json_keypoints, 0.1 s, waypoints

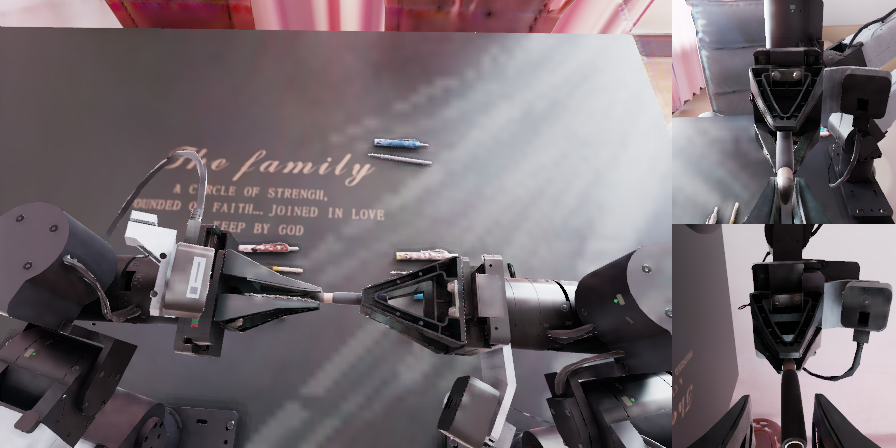R 134 -30 235, 1 100 0, -2 0 100, 31. L 134 32 241, 1 -100 -1, -100 -1 -3, 9. Camera 59 -11 557, 41 6 -91, 7 -100 -3
{"right": {"points": [132.4, -150.2, 234.6, 134.0, -30.1, 209.6, 133.1, -30.2, 260.3]}, "left": {"points": [133.0, 151.8, 241.9, 119.9, 31.7, 240.7, 148.8, 32.0, 241.5]}}

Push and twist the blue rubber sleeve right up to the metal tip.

{"right": {"points": [129.8, -149.9, 235.1, 131.7, -29.9, 209.4, 131.9, -29.9, 261.0]}, "left": {"points": [131.3, 152.7, 237.2, 121.9, 32.7, 235.6, 141.9, 32.8, 235.7]}}
